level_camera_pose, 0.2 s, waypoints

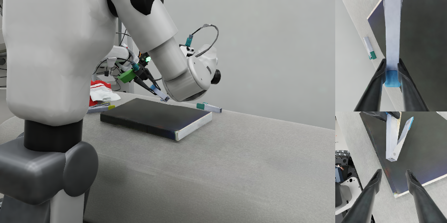R 23 303 1145, -49 69 53, 85 23 48, 33. L -37 321 1219, 67 73 12, -69 67 -27, 15. Camera 424, 0 30 95, 100 0 0
R506576536451569553585523548033 L491580555567573512431567473015

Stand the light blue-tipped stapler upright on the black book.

R507576536451573548577511562031 L488581557545587520427549453008
